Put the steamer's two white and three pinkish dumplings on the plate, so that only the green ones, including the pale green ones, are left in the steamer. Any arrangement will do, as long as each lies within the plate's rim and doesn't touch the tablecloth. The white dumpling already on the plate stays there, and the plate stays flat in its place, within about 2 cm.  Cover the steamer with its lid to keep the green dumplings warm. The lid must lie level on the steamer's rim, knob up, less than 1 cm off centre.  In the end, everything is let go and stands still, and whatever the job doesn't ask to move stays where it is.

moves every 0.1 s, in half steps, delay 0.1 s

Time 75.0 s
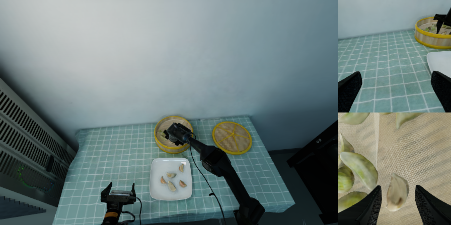C550 R502727380504595530580515442047 L439703305500535594600508497099

R497504500
R499504499
hold
R499504499
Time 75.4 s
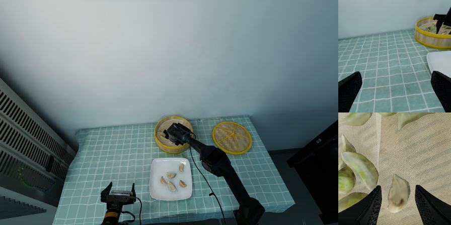C550 R501727381504595531580516442047 L439703305500535594600508497099

R500504497
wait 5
R500504497499500499494
R500508497499500499494
R501506499499500499488
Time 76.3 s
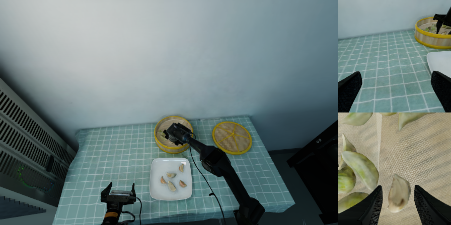C550 R501727381504595531580516442043 L439703305500535594600508497099

R501506499500500500488
R501504499500500500488
R500504500500500500488
R501504499499500499488
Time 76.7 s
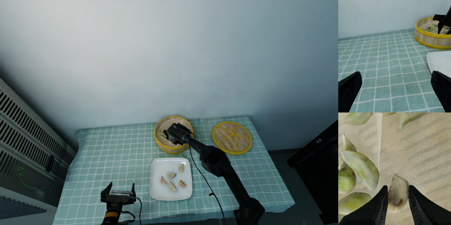C550 R501727381503595531580516442029 L439703305500535594600508497099

R503504497499500499488
R503504497499500499494
R503504497499500499494
R501504499499500499494
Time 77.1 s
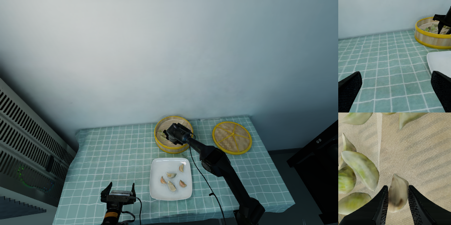C550 R501727381503595531580516442028 L439703305500535594600508497099

R501504499499500499504
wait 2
R502468496503500503500
R502436493507500505500
R499398487511498509500
R495362486515496513500
R486366472514482512500
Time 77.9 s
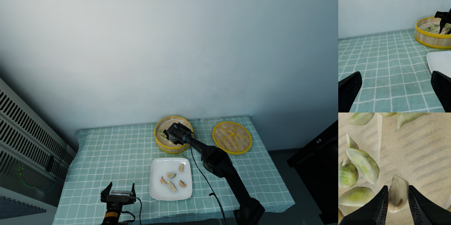C550 R501724379503595531580516443028 L439703305500535594600508497099

R479390457510470508500
R473430441506458503500
R469454433501454501500
R466468436501452501500
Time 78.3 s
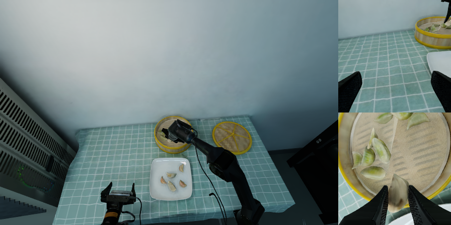C550 R499708371496594535588520457028 L439703305500535594600508497099

R462472440503452503500
R462480440503452506500
R462486440503452506500
R462492440503450506500
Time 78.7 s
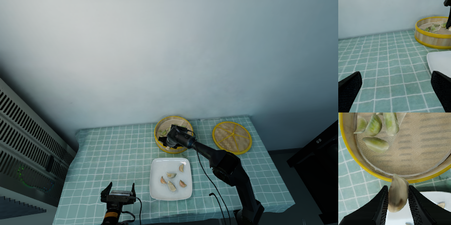C550 R495709360490595530597516481028 L439703305500535594600508497099

R460494442503450506500
R460498442503452506500
R460500442503452506500
R460506442503452506500
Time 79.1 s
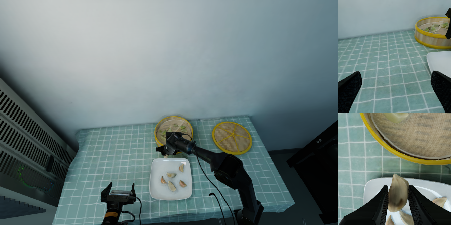C550 R490714350484596524599514508028 L439703305500535594600508497099

R460508442503452506500
R463516450501458507500
R466520460502466509500
R474514475502478509500
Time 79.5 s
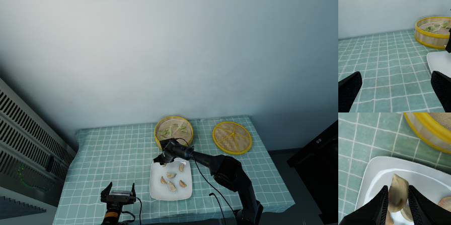C550 R486720340480596518594513533028 L439703305500535594600508497099

R481516488502488509500
R485516498502494509500
R486514502502498509500
R487510504502498509500
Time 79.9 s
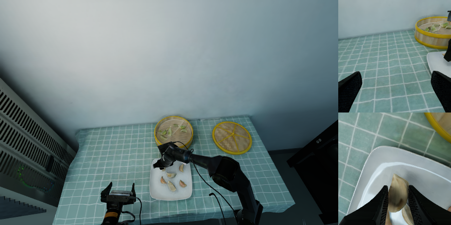C550 R485726337478596516591514540028 L439703305500535594600508497099

R487504504502500509500
R487494504502500509500
R487494506504500507500
R487496506504500507500
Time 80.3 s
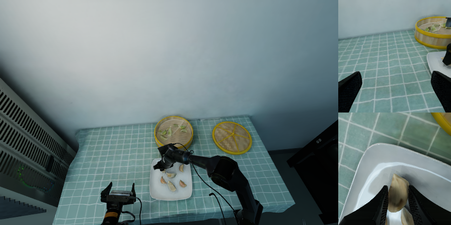C550 R485729336478596516590514540028 L439703305500535594600508497099

R488498505502500509500
R488500505501502507500
R488492505501502507500
R488486505504502507500
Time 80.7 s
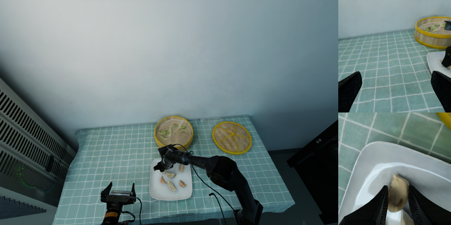C550 R485732336478596516590514541028 L439703305500535594600508497099

R487482506502502509500
R487482506502502509500
R487482506502500509500
R487482506504502507500
R488482505504502507500
R491484505
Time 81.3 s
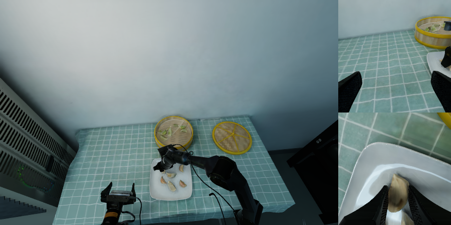C550 R484732336477596516590515541028 L439703305500535594600508497099

R497488503
R499492501
R500494500
hold
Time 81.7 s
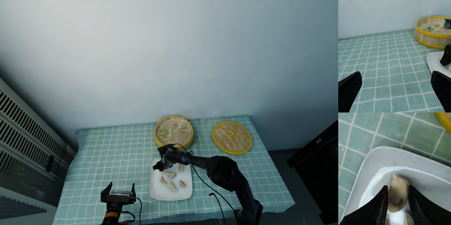C550 R484731337475595517590516541028 L439703305500535594600508497099

hold
hold
hold
hold
R501502499499498499514
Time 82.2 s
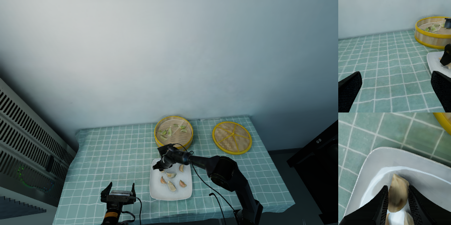C550 R483730337475595517590516540028 L439703305500535594600508497099

R501502499499498499514
R500502500499500499509
hold
hold
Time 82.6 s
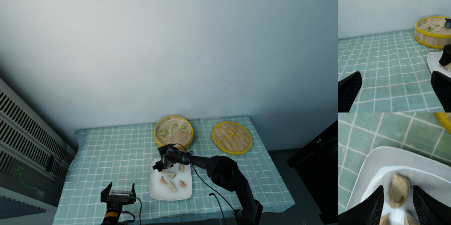C550 R484730337475595517590516540041 L439703305500535594600508497099

hold
R500464503
R501432501
R524418511503502500500
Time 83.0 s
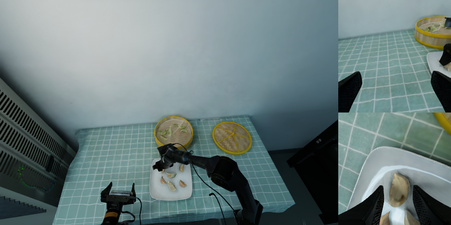C550 R484728337476596516590516540041 L439703305500535594600508497099

R543418520506506500500
R565448530506510497500
R582478536506512495500
R592500538505512493500
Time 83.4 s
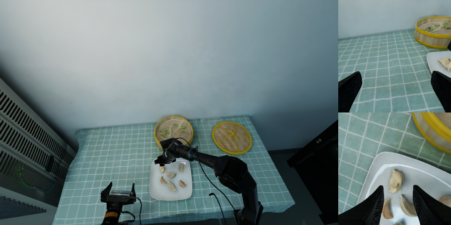C550 R489716339475595519591517537041 L439703305500535594600508497099

R592504538507512493500
R586500541509510495500
R584498542510510496500
R584498542510510496500
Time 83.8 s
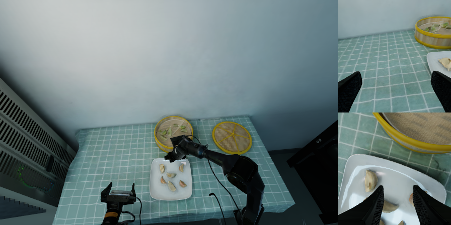C550 R503716344480595522594513530041 L439703305500535594600508497099

R586498541510510496500
R586498541512510495500
R587498540512508495500
R586498538512508495496
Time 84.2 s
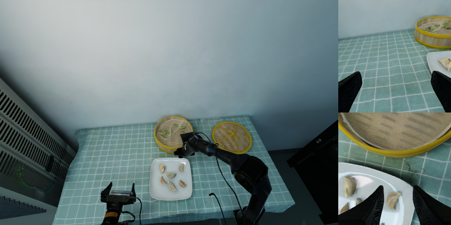C550 R516715350483595527597511524041 L439703305500535594600508497099

R586498538510508496500
R585498539509510495500
R585500539509510495500
R586500538509510495500
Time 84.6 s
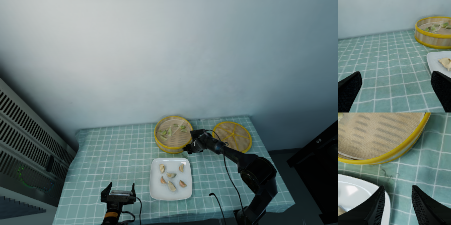C550 R529715355486594531598508518038 L439703305500535594600508497099

R587500537509508495500
R587498537510508493500
R586498535510508493500
R586498535509510495500
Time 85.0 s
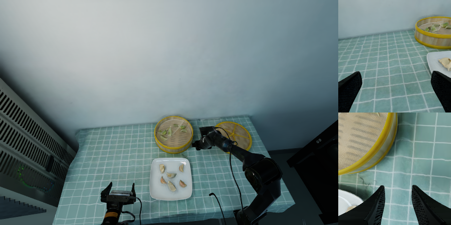C550 R542714361490593535599506511038 L439703305500535594600508497099

R586500535509510495500
R586500535509510495500
R585498534509510495500
R585498534509510495500
